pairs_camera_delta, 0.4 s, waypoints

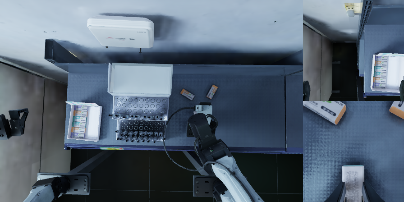R 181 67 880, 1 -41 91, 100 0 -1, 19. L -397 30 605, 1 -40 92, 100 0 -1, 98. Camera 900, -2 -8 -100

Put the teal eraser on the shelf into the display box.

R: position x=+2 y=+7 z=-18 rotation rx=-1.2 ry=+0.4 rz=-0.1 grip=-19
